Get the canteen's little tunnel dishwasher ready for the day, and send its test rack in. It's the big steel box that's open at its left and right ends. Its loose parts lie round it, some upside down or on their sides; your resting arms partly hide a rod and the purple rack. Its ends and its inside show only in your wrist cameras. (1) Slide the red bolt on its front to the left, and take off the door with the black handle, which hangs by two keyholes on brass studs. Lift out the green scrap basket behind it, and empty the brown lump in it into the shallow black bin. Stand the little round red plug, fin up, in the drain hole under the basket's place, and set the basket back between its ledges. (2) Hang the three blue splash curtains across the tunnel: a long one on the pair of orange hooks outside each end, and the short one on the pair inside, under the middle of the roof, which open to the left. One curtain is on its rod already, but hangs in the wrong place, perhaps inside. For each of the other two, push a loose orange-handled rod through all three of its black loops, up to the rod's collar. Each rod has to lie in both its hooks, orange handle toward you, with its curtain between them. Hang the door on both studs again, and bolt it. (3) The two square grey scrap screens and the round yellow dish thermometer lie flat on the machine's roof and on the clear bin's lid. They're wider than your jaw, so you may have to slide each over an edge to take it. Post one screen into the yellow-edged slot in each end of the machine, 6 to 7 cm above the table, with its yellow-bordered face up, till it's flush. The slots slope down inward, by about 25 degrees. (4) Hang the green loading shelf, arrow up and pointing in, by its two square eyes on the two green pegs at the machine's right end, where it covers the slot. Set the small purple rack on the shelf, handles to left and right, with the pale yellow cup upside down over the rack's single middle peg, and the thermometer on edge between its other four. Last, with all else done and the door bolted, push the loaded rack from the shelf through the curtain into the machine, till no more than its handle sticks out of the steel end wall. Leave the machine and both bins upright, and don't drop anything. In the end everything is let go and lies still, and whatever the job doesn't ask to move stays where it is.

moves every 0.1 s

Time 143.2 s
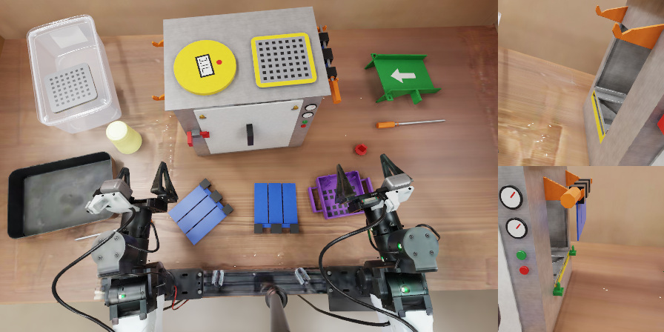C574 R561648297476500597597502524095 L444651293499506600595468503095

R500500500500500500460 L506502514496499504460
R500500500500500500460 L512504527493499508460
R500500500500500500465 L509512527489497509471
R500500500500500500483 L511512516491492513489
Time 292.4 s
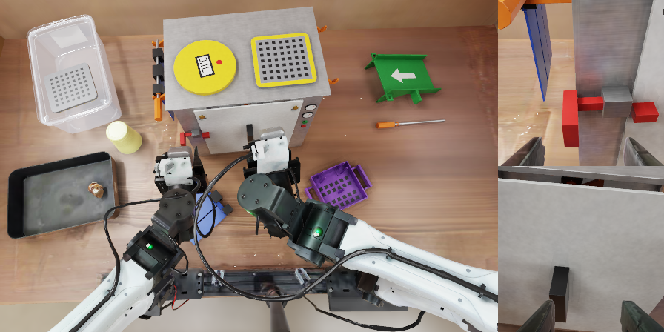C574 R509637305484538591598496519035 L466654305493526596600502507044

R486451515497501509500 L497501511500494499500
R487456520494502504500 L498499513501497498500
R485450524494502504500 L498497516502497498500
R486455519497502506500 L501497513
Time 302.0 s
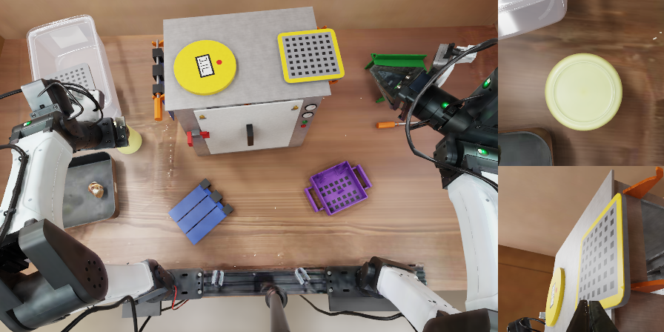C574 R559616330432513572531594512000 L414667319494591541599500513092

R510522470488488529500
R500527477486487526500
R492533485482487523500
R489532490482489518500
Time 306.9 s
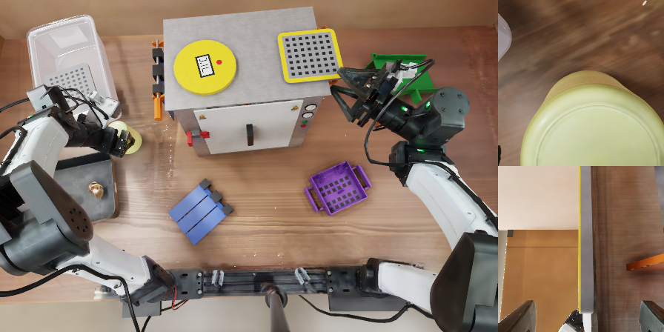C574 R545627333420500560500600500055 L411684325516592537593499464092

R498498517500503500500 L508497508502504500500
R496499517 L508497507502504500500
R496499517500503500500 L507497507502503500500
R496498517500503500500 L507497507502503499500
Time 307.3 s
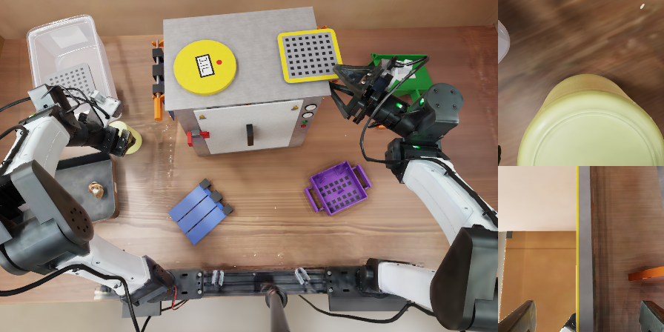C574 R543628335420500560500600500055 L412684325516592537593499463092

R498498515500503500500 L506497506502503499500
R501498514 L503498504
R502498512 L501497504
R502498512 L499497503
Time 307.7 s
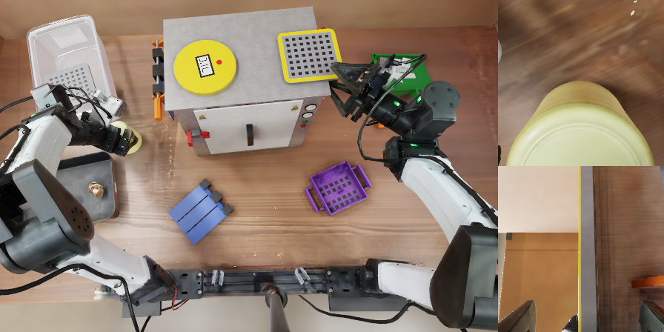C574 R542627336420500560500600500055 L413684326518591537592498461092

R502498511 L499498503
R502499511 L499498503
R502500508 L498498502
R501501505 L499498502
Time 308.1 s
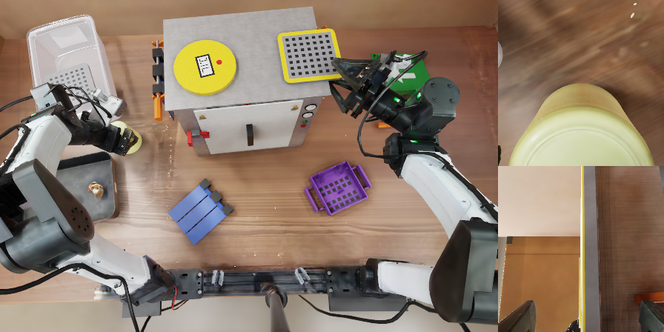C574 R542627338421500561500600500055 L413684326518591538592498461092

R500500503 L499498501
hold
hold
hold
hold
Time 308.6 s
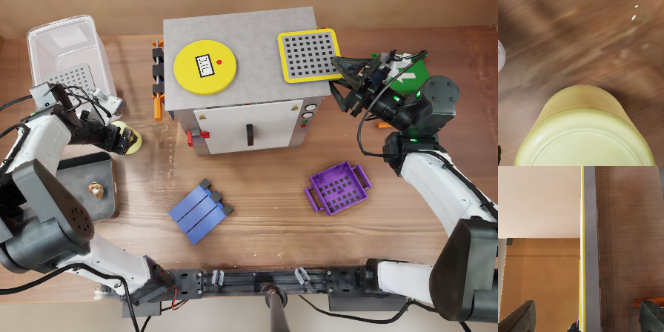C574 R542627339421500562500600500055 L413684327517591538592499460092

R503500500500500500460 L500500500499500500460
R505500500500500500460 L500500500499500500460
R505500500500500500465 L500501499499500500460
R504500499500500500484 L501502498499500500460
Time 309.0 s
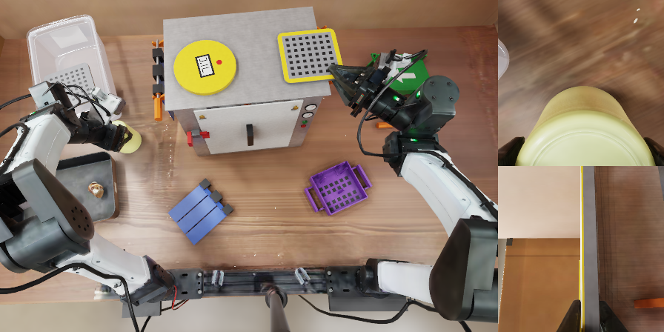C574 R542627339421500562500600500007 L413683327517591539592499460062

R503500499500499500494 L501486498499500500460
R503500499500499500494 L501471497499500500460
R503500499500499500494 L498457502
R503499499 L496460505504500503490
